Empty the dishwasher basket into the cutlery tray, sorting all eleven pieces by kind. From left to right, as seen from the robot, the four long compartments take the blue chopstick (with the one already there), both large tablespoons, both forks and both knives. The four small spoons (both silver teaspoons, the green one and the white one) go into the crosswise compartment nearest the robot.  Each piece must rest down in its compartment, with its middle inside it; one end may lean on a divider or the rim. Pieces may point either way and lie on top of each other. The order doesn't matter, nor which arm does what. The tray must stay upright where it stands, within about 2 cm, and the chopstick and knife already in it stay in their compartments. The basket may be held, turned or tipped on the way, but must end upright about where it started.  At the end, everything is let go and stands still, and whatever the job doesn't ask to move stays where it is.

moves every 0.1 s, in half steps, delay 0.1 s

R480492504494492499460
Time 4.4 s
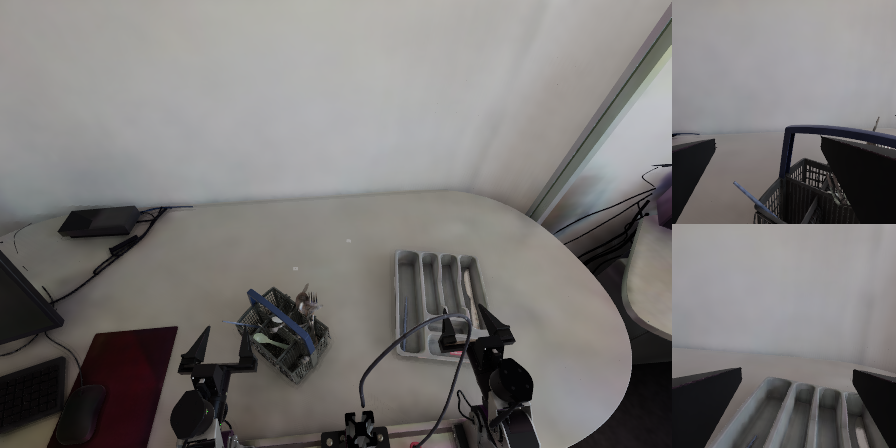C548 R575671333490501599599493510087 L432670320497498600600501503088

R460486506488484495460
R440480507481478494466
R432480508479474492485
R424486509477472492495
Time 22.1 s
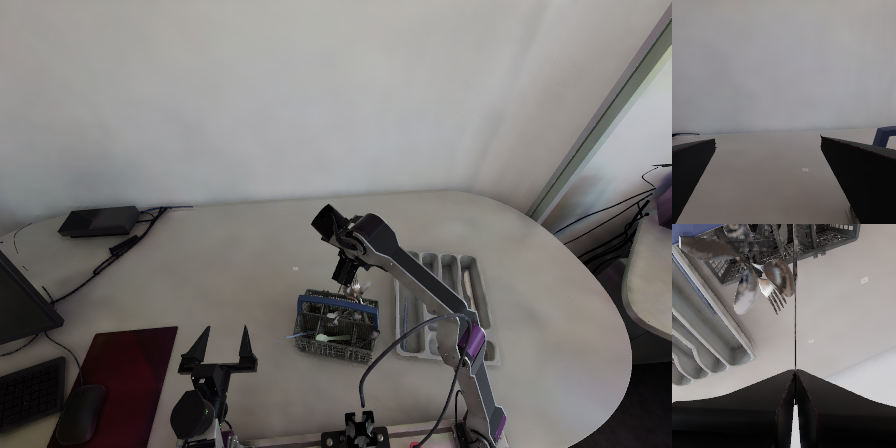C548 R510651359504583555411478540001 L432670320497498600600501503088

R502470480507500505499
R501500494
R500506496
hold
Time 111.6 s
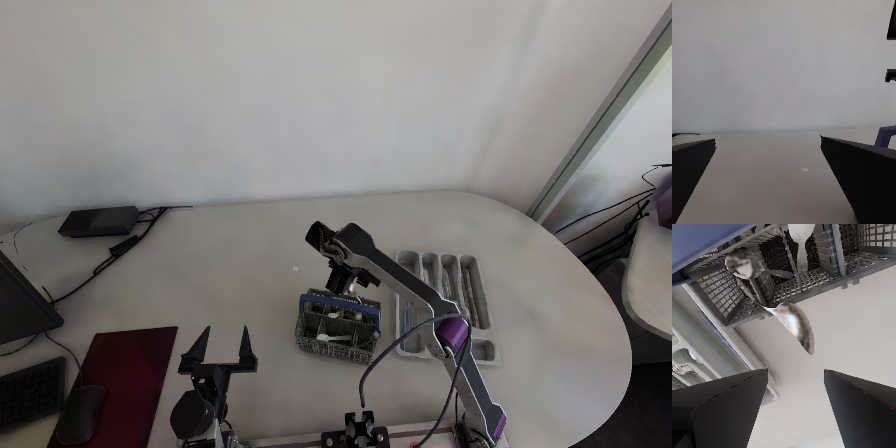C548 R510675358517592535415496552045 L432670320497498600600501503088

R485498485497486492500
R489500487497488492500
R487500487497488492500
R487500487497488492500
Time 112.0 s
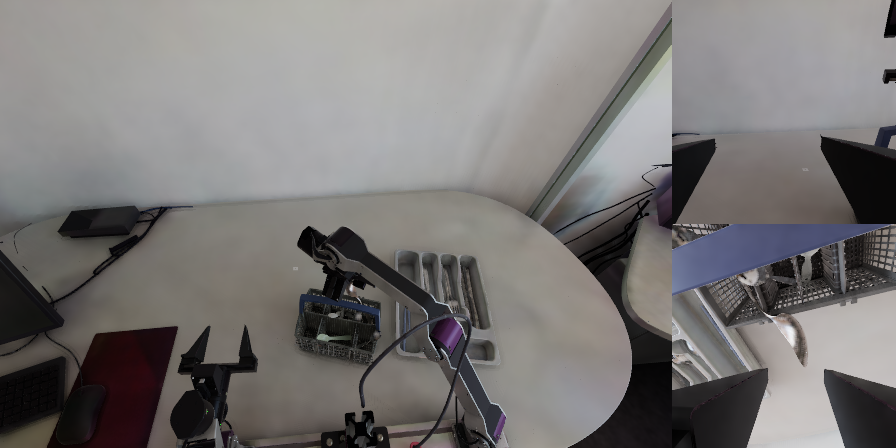C548 R507675356519592535410501544045 L432670320497498600600501503088

R487500487499488492500
R491500491499492494500
R497500492
hold
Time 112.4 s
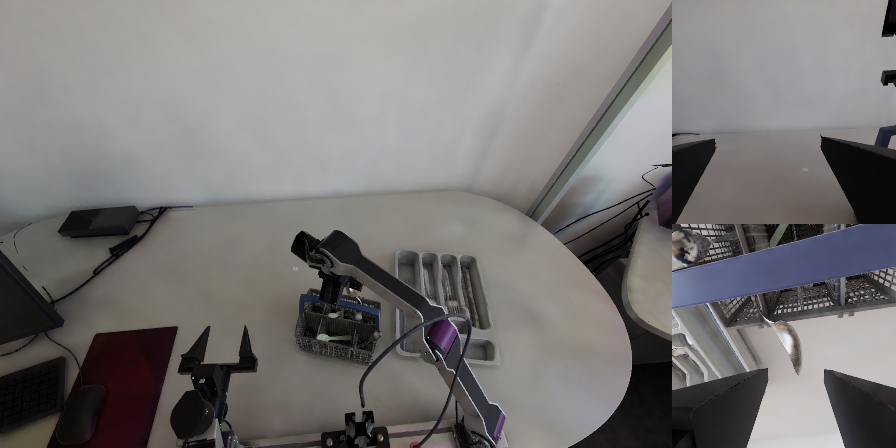C548 R505675354520591536408505538045 L432670320497498600600501503088

hold
hold
R500516502496500500485
R499530506494500503485
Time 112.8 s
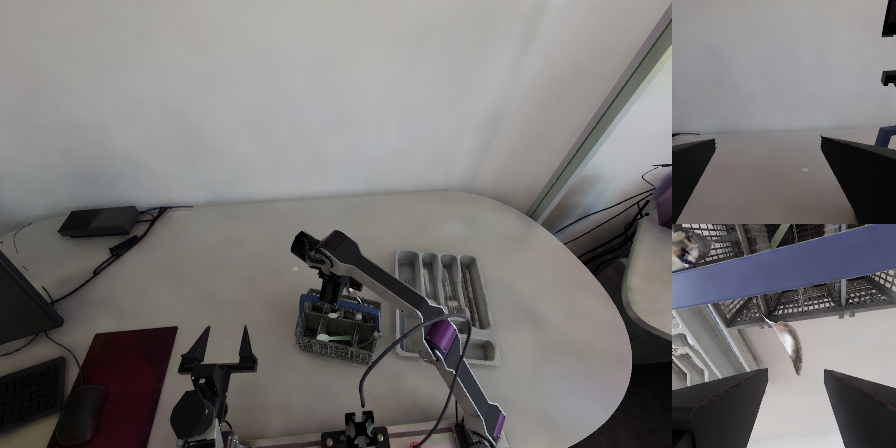C548 R505675354520591536408505538042 L432670320497498600600501503088

R499532508494500503491
R505528510
R505522510
R505520506
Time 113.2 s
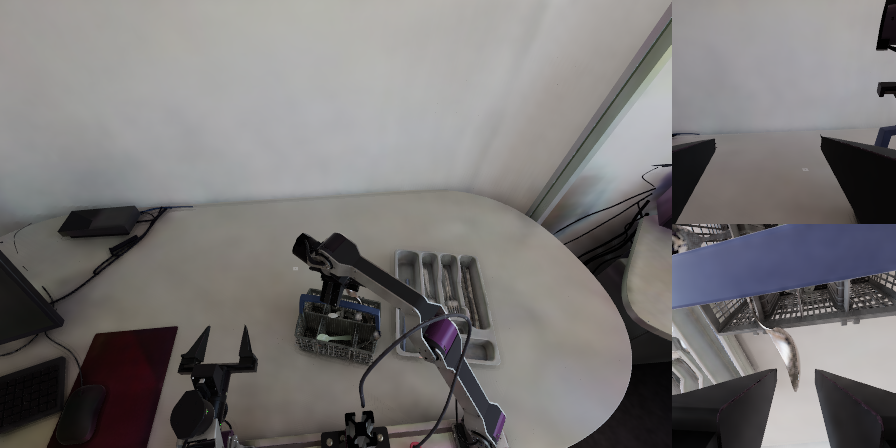C548 R505681355520592534407506537031 L432670320497498600600501503088

R503514506
R503512506
R503512506
R503514506
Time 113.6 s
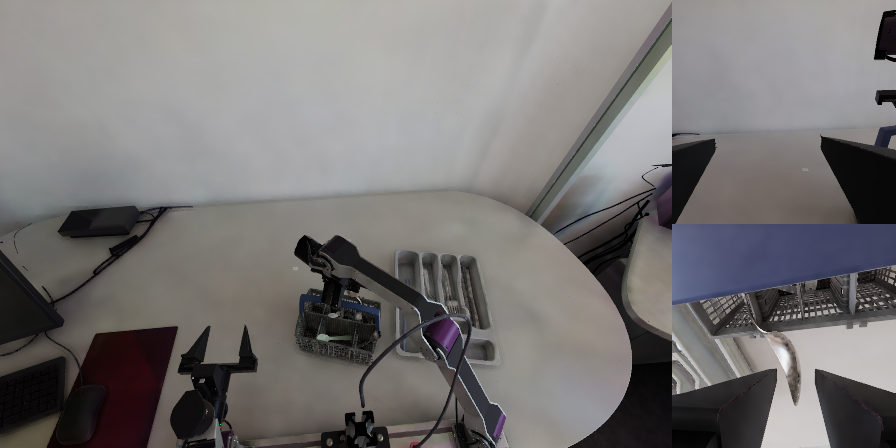C548 R505684356520592534407507537031 L432670320497498600600501503088

R500508504
R500504502498502502469
R500500502500500502469
R500500502500500502483
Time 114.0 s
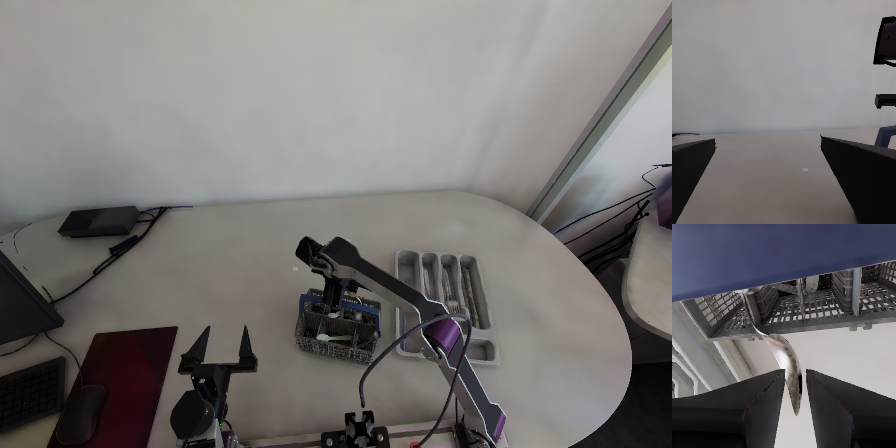C548 R506685357520592533407507537011 L432670320497498600600501503088

hold
hold
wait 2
R501488506503502506498
R501474508505502512498
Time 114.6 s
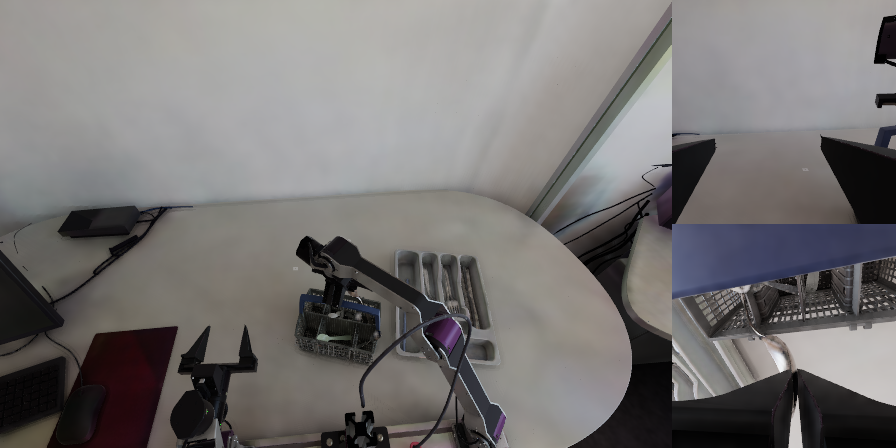C548 R506685357519592533407506537003 L432670320497498600600501503088

R503450508507508513498
R505430506511512509498
R514408501511514515498
R522398498512514521498
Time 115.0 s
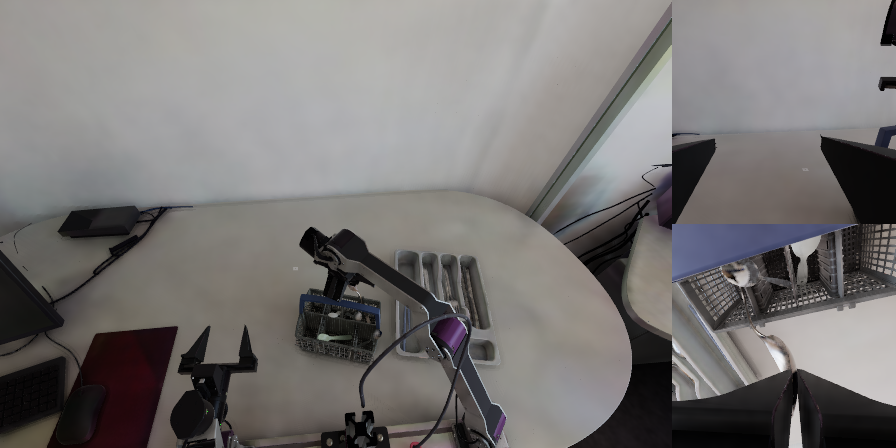C548 R506675358513592537410496543003 L432670320497498600600501503088

R531388491514510523498
R531382487520504520498
R533388483522506520498
R537398485524510518498
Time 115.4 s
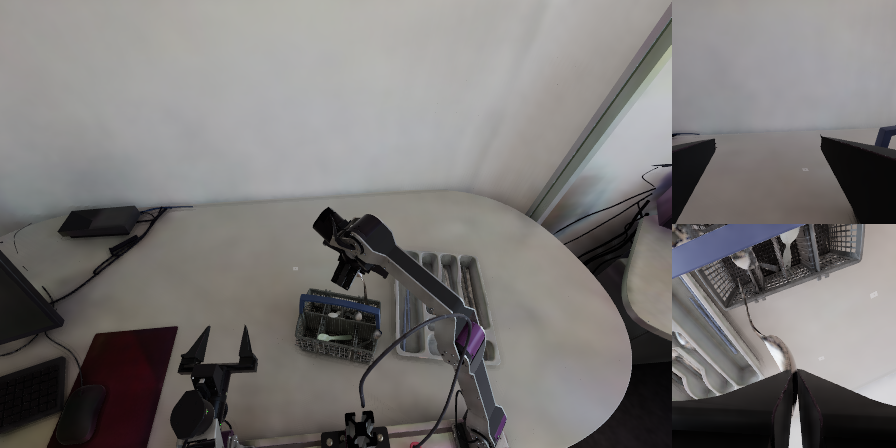C548 R511658357504589545413481546003 L432670320497498600600501503088

R529436489515508511498
R513472493506504503498
R504496498
hold
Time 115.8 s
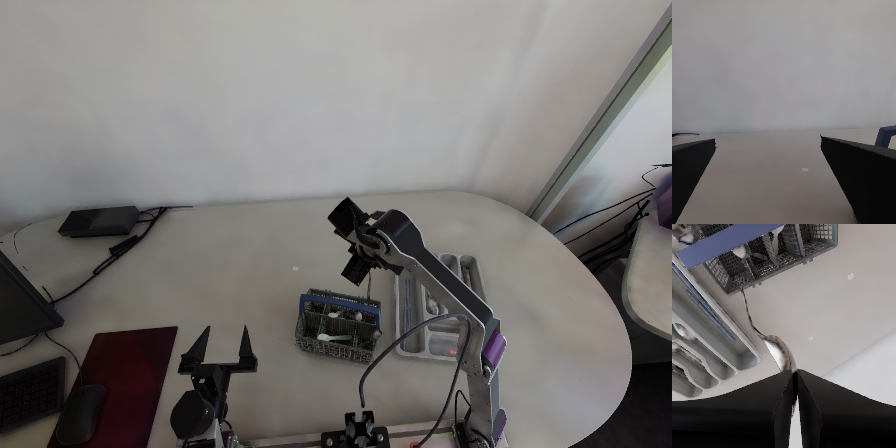C548 R515647356499585552417470547003 L432670320497498600600501503088

hold
hold
hold
hold
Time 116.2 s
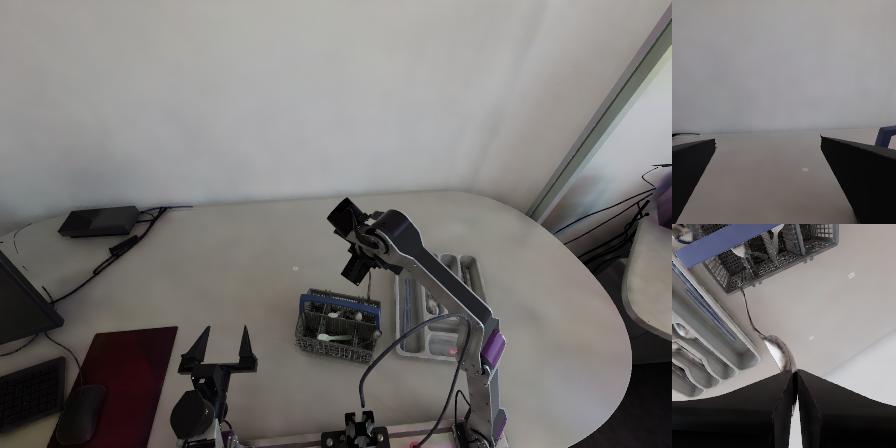C548 R515647356500585552417471547003 L432670320497498600600501503088

hold
hold
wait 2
R508494501503508506498
R514490505505518510498
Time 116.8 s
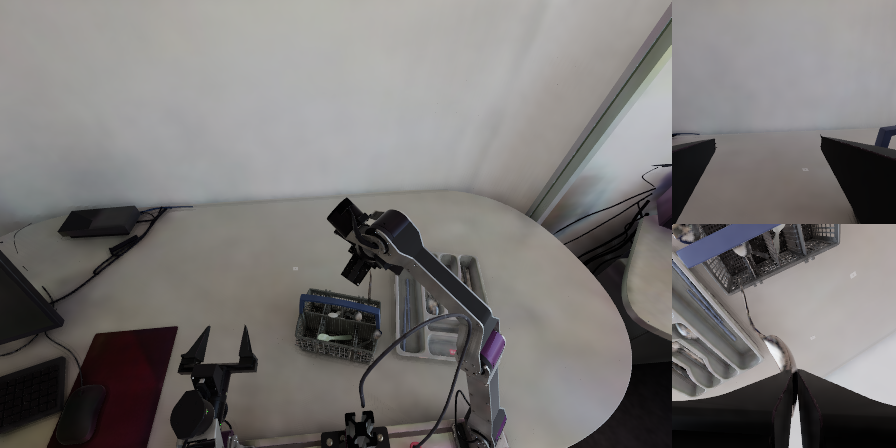C548 R515647356500585552417471548003 L432670320497498600600501503088

R523488508509526513498
R529486513512530517498
R533492515512532519498
R534496517512534517498
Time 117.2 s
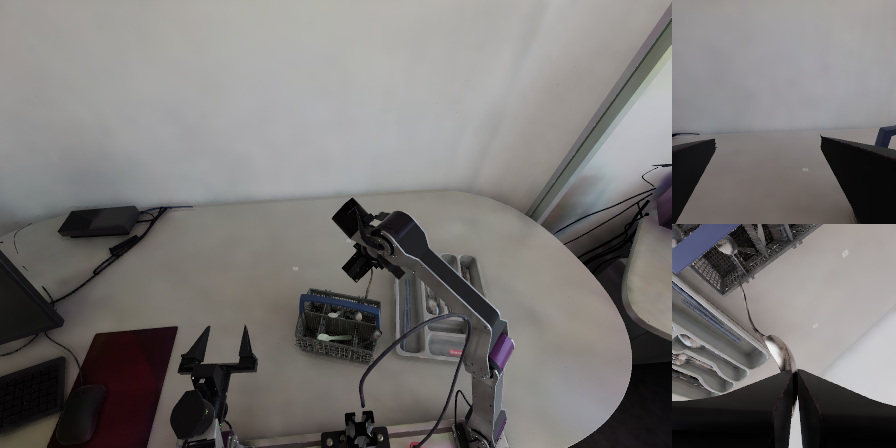C548 R520646358503582557433459562003 L432670320497498600600501503088

R530500521507534515498
R526500526505536516498
R525502532507536515498
R523508532507536513498
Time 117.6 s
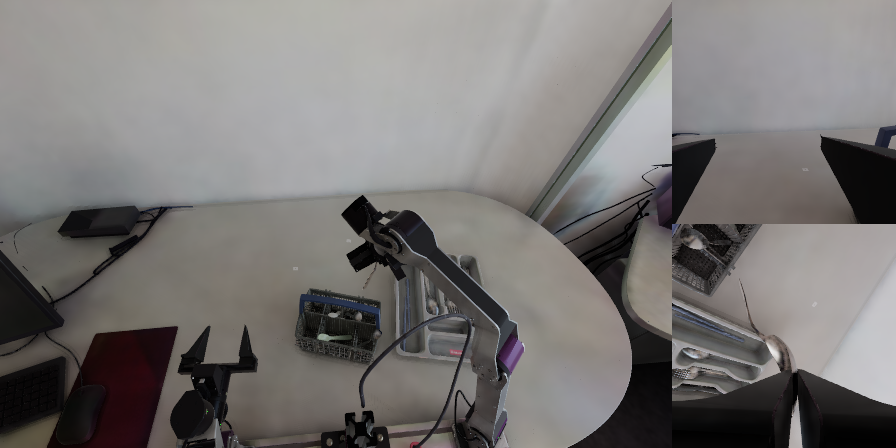C548 R525645362509580560456450574003 L432670320497498600600501503088

R523514528507536513498
R524518526507534513498
R530524519509534515498
R533528513511534515498
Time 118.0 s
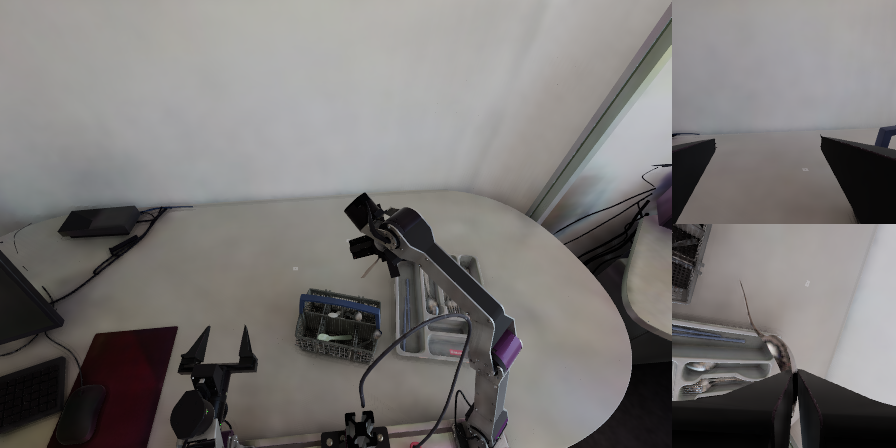C548 R529648366515578561478443579003 L432670320497498600600501503088

R541530506514532517498
R542530502514532517498
R548532502514532519498
R549534504514532519498
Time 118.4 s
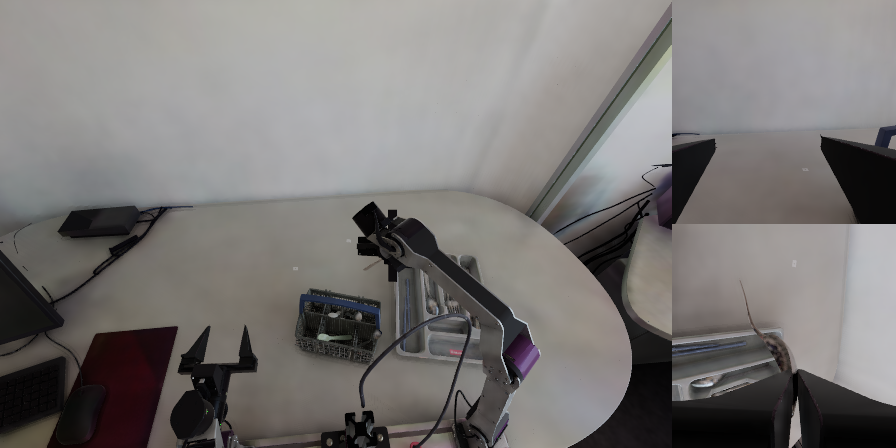C548 R537655368521575563506435575003 L432670320497498600600501503088

R551534504514532519498
R549534504514532519498
R544536500516532517498
R544536498518532517498
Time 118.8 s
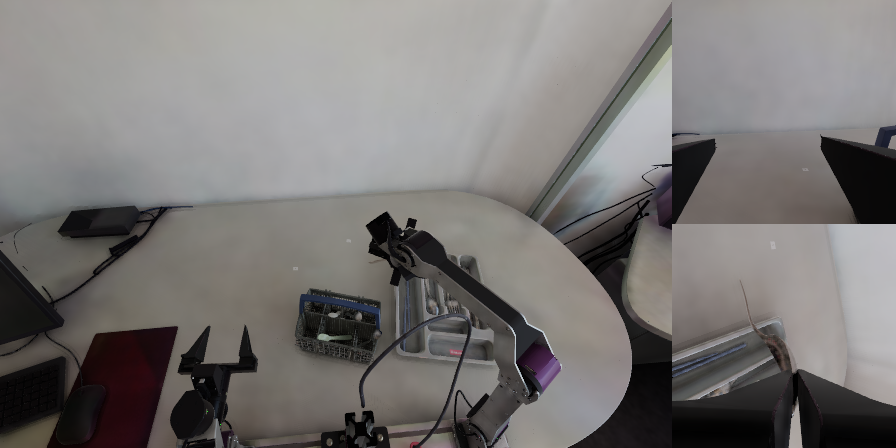C548 R545661369526572565529430566003 L432670320497498600600501503088

R539538492516532517498
R539536490516532517498
R535534491515532515498
R535532489515532515498
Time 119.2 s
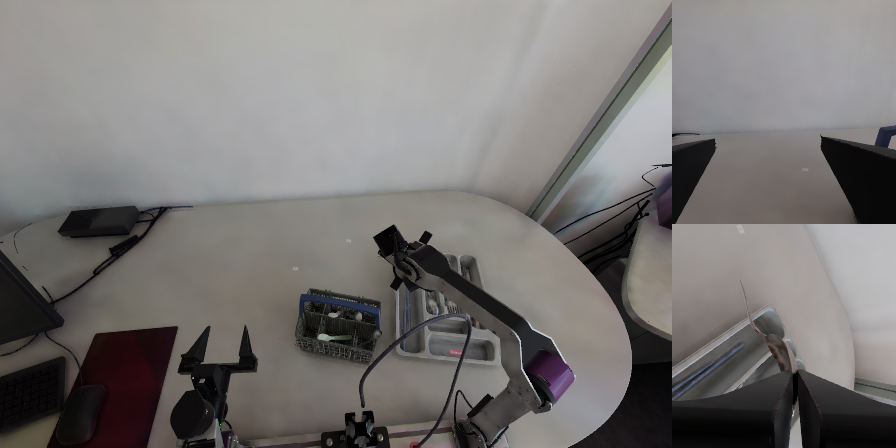C548 R553669368534568565553429546003 L432670320497498600600501503088

R533530489513532515498
R531526491514532517498
R532524493512532517498
R532522493512534517498
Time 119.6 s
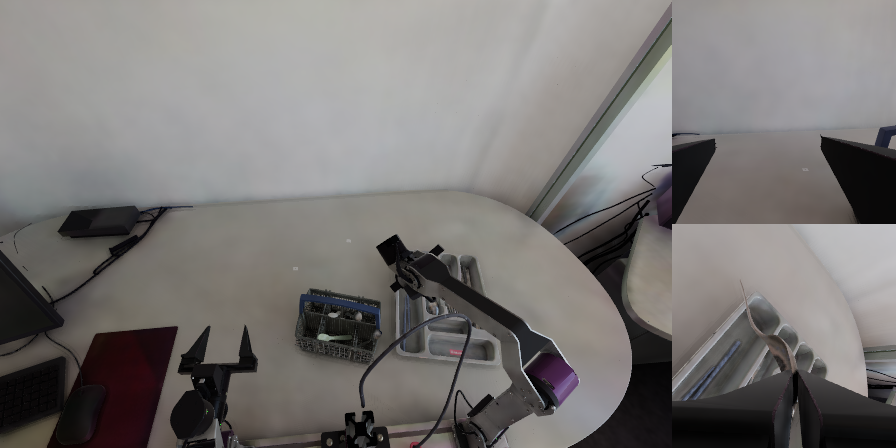C548 R558674366541566563569433526003 L432670320497498600600501503088

R534524493514534517498
R533530491514532517498
R537536485514530517498
R536536481516530519498
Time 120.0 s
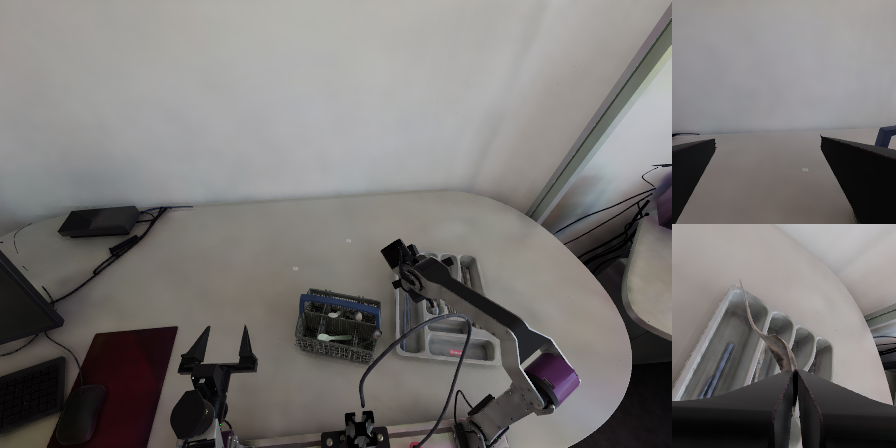C548 R564679364547566559581441502003 L432670320497498600600501503088

R540536470518528519498
R541534462520528518498
R540540454520526518498
R538542452520524518498
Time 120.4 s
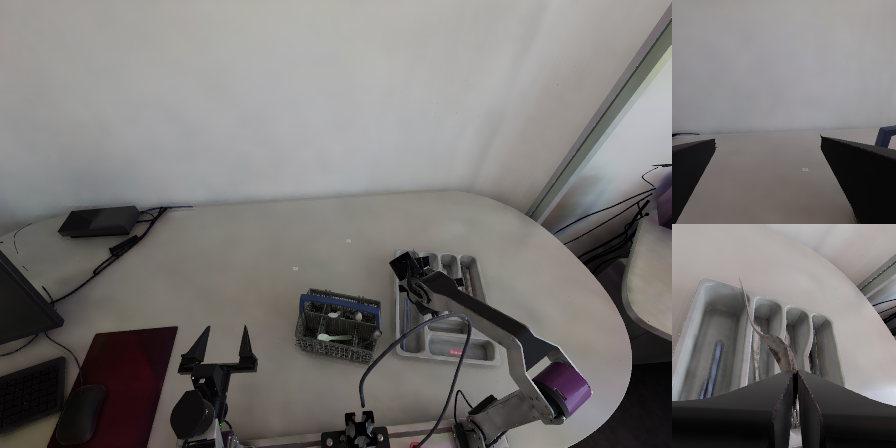C548 R571687358550565557586453479003 L432670320497498600600501503088

R532552457522524520498
R529560463522522520498
R518570480518518517498
R512568495515516515498
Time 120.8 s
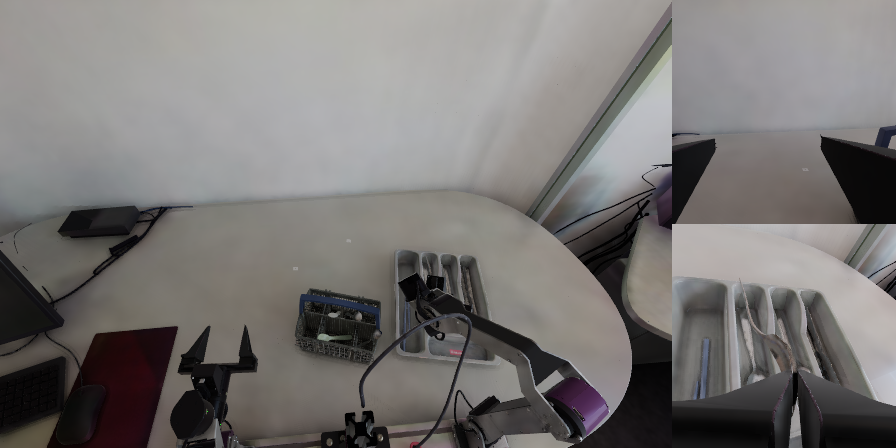C548 R575695352550564559587468461003 L432670320497498600600501503088

R504548502509510509498
R504542502505506506498
R501540506505506506498
R501540506504506504498
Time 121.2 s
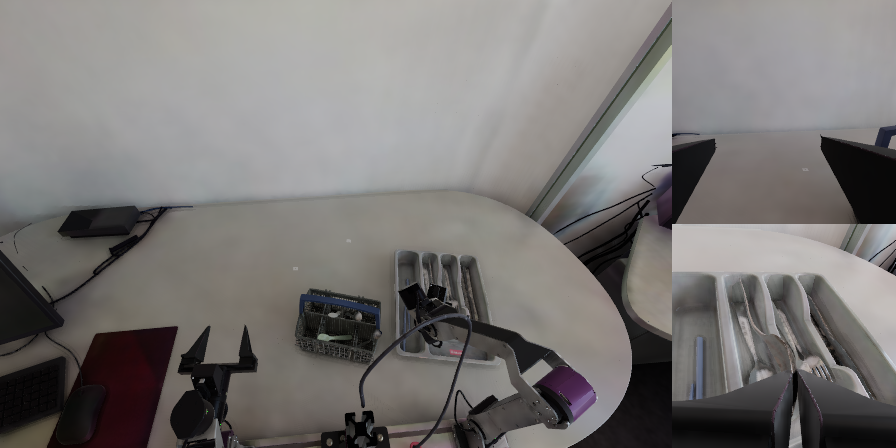C548 R576704353550563560586477454003 L432670320497498600600501503088

R500536502502504502498
R502520502
R502516502
R500514502
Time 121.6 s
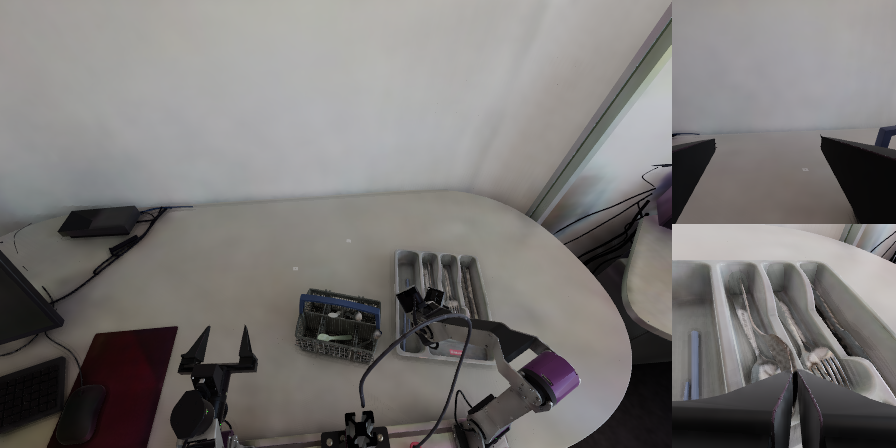C548 R576709353550563560585479451003 L432670320497498600600501503088

R502518500
R502518500500500502498
R502518500
R502516500
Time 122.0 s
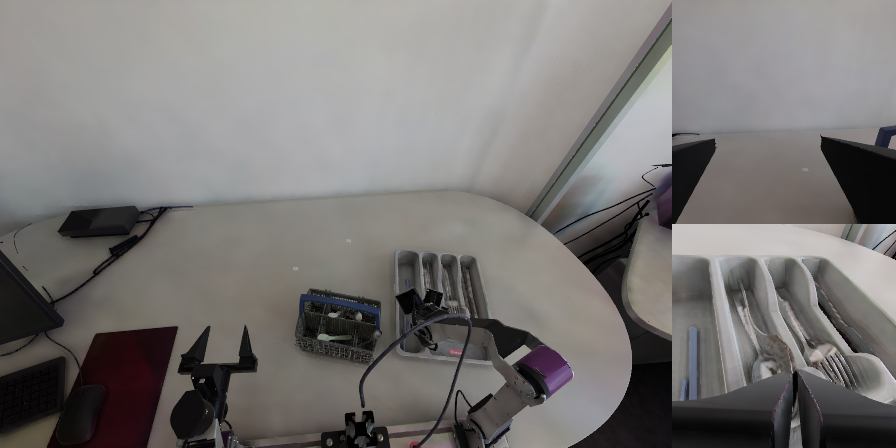C548 R576712353550562560585479451003 L432670320497498600600501503088

R502510500500500502514
R500504500500500502512
R500500500502500500509
hold
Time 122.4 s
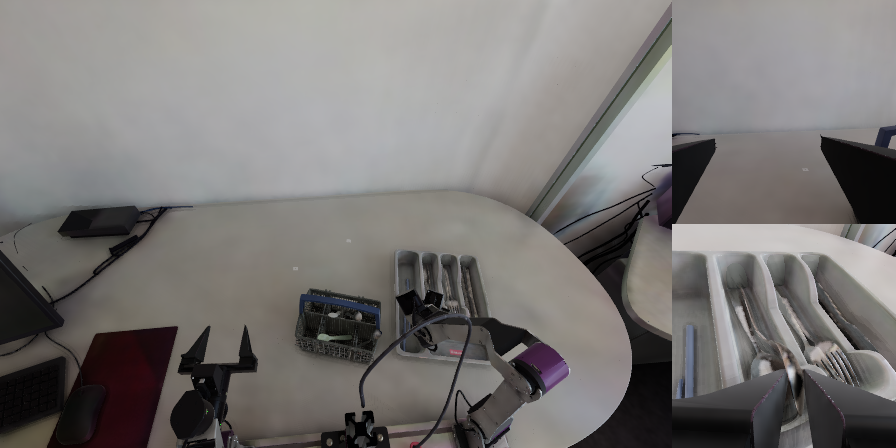C548 R576713353550562560585479451014 L432670320497498600600501503088

hold
hold
hold
R489478493496496496500
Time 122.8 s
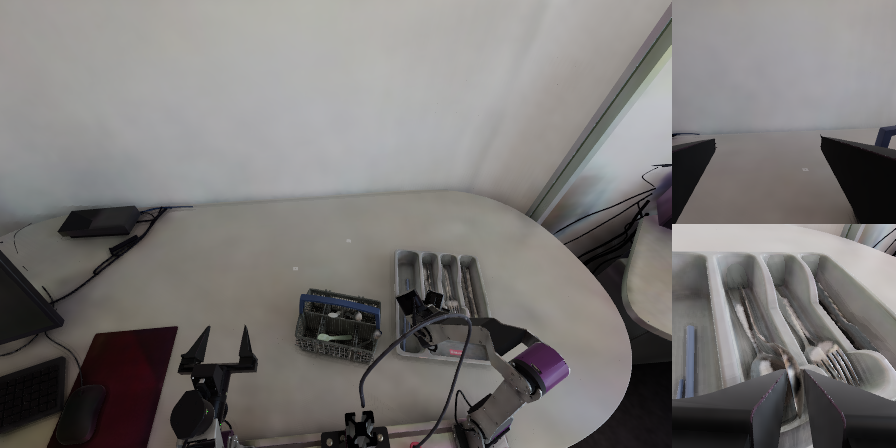C548 R576713353550562560585480451014 L432670320497498600600501503088

R479454486489492493500
R471440489485484489531
R468440497485478485531
R472452496480474482519
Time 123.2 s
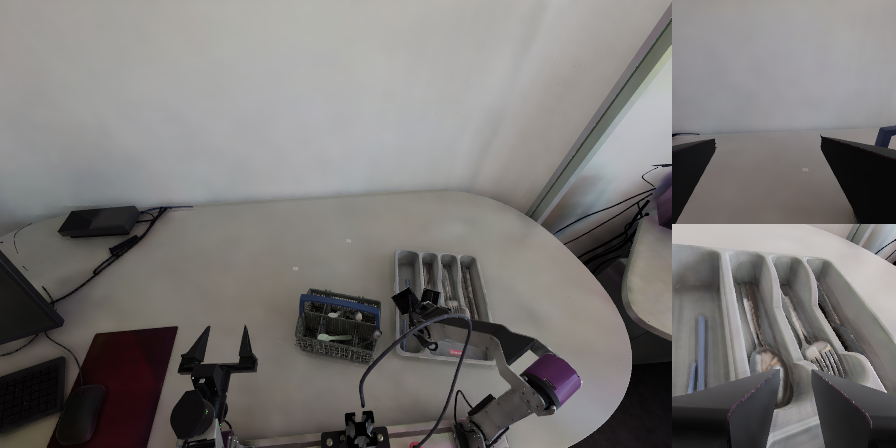C548 R573707350550565557586470459034 L432670320497498600600501503088

R474462498478474480500
R476466500480474480500
R476468498480474480500
R473468490478474480500
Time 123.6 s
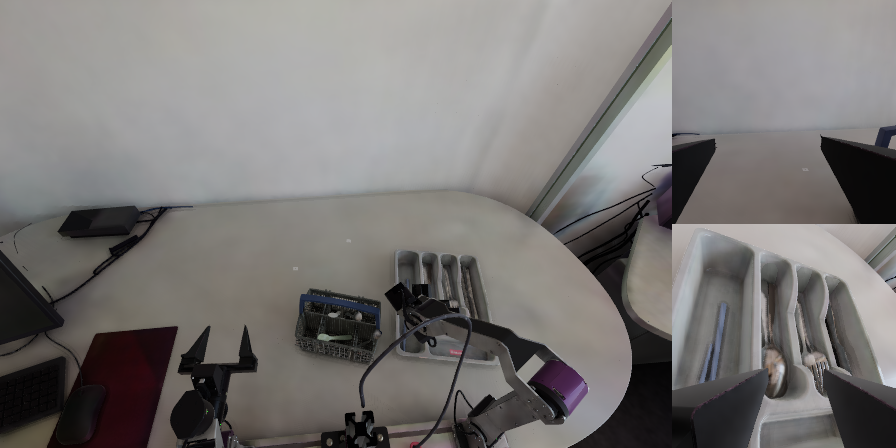C548 R568701349549567556585451484044 L432670320497498600600501503088

R471468487478474480500
R466464479476474482500
R463460471476474482500
R455460466476472484500
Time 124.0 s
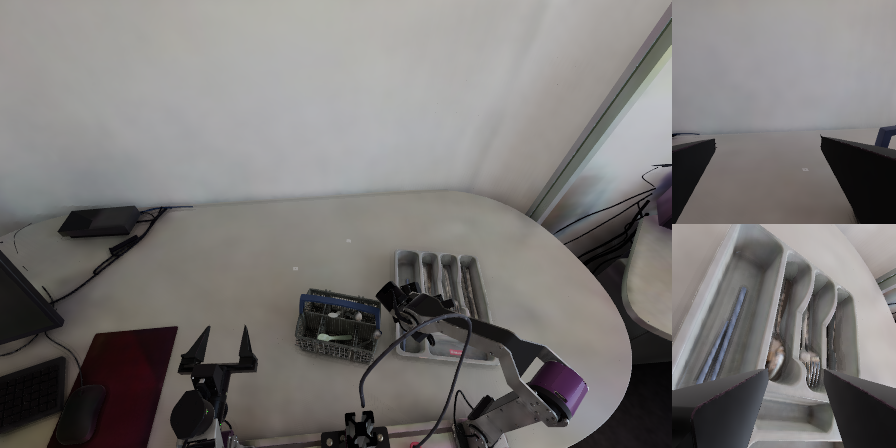C548 R563695345550569553578438507044 L432670320497498600600501503088

R449462464476472484500
R442468463477470486500
R436474461479468490500
R436484457481468494500
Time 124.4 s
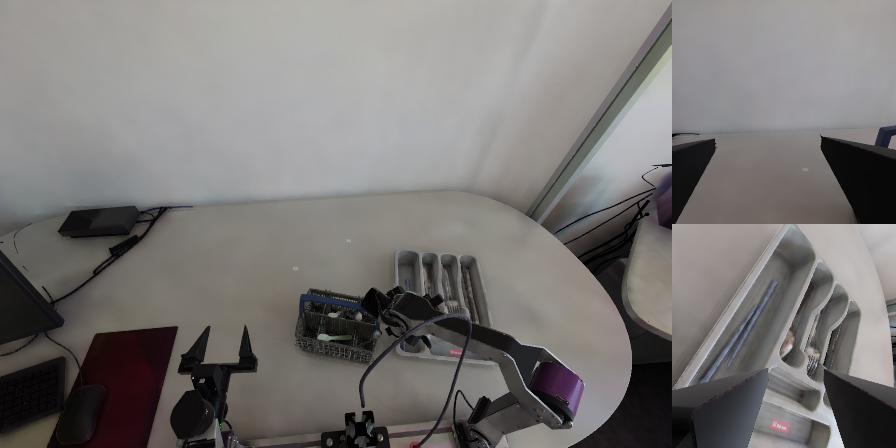C548 R553689338546572552569434531044 L432670320497498600600501503088

R438488453482468496500
R443490449484468497500
R445490447484468499500
R445492447484468501500
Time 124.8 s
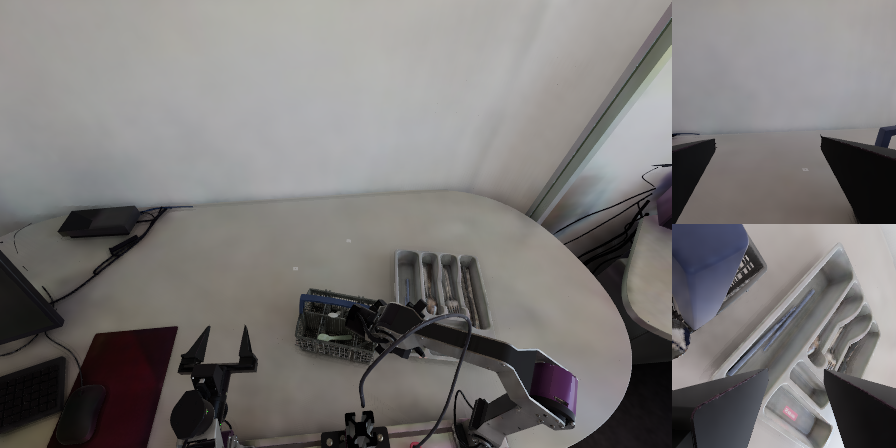C548 R542688328537578551558438552044 L432670320497498600600501503088

R443490449484468503500
R438492457484470501500
R433494466486470501500
R426496482490472499500
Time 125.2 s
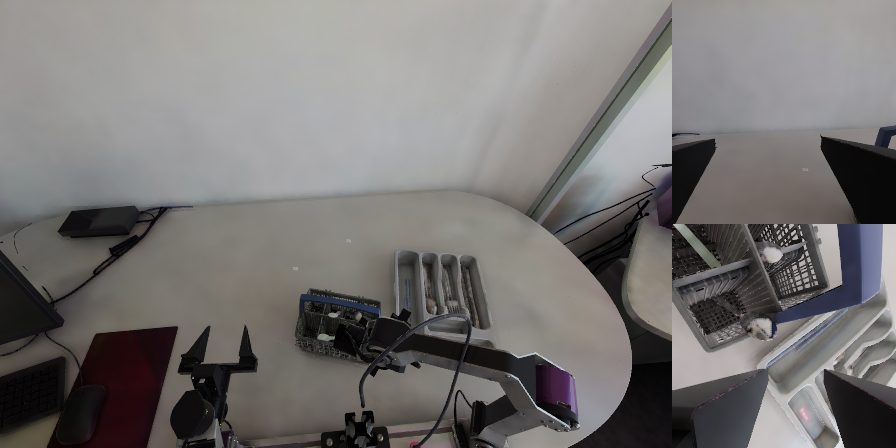C548 R532687321526583550549444567044 L432670320497498600600501503088

R423498493494476497500
R422500507499480494500
R421500515503480494500
R424500523507482493500
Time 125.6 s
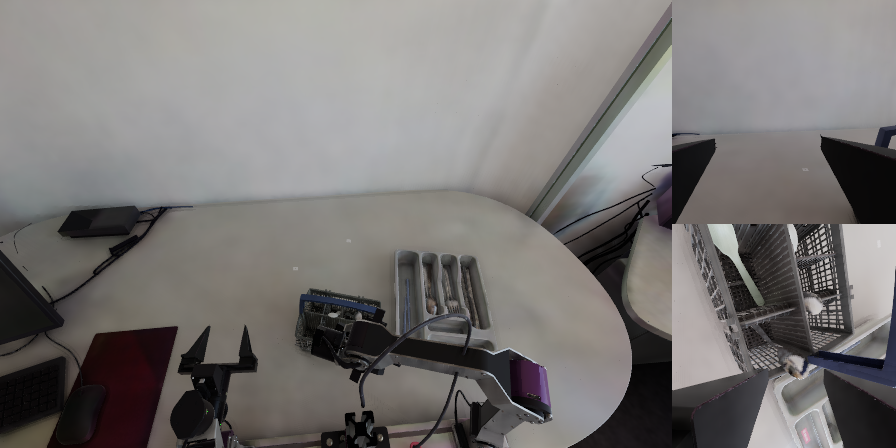C548 R516687320520584551535445576044 L432670320497498600600501503088

R424500529511482493500
R428502526512484495500
R438504522512488495500
R449502517510490495500
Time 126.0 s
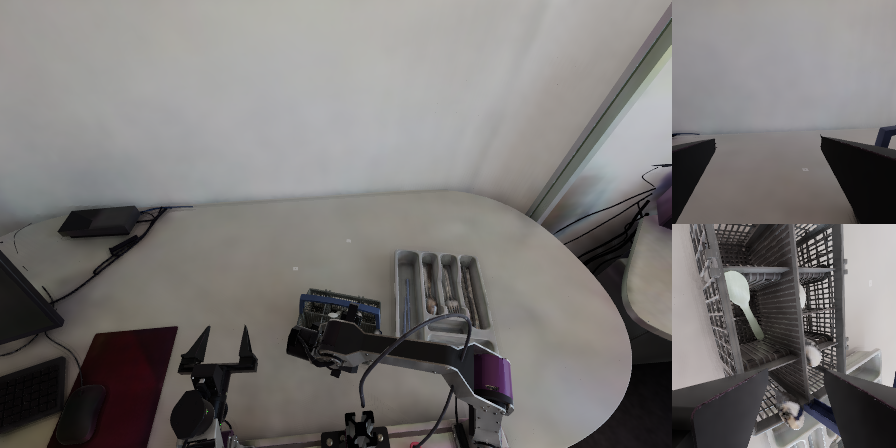C548 R505687325518580558526439575044 L432670320497498600600501503088

R469502511506492497500
R475500508506494499500
R477498508506494497500
R472500506506494497500
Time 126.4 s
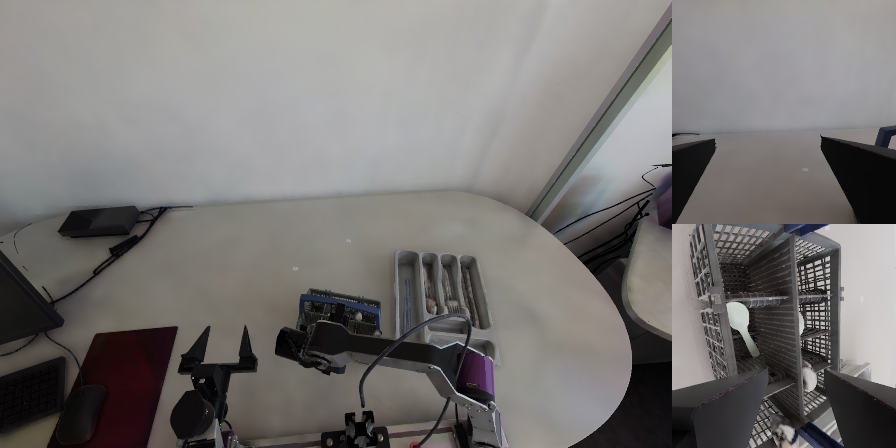C548 R499688327517577562521436574044 L432670320497498600600501503088

R476500504504494498500
R480500504504494498500
R480498506504494500500
R480498504504496500500
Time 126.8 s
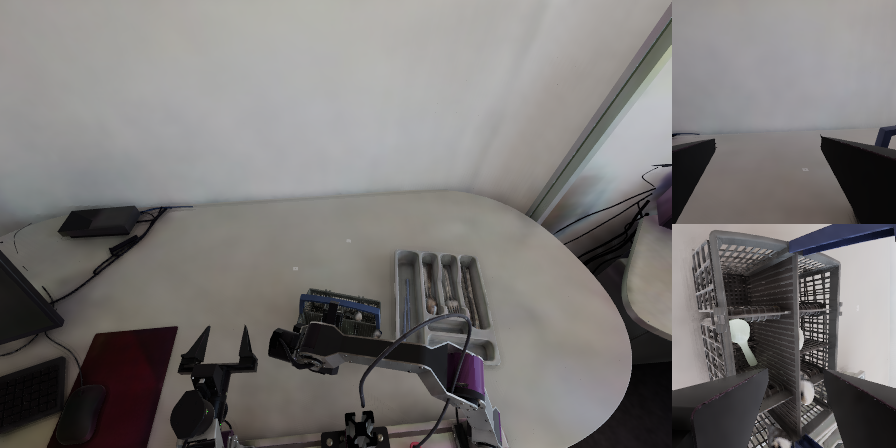C548 R496688328516575564518434573044 L432670320497498600600501503088

R480498504506496499500
R488498501
R494500501
R496498500
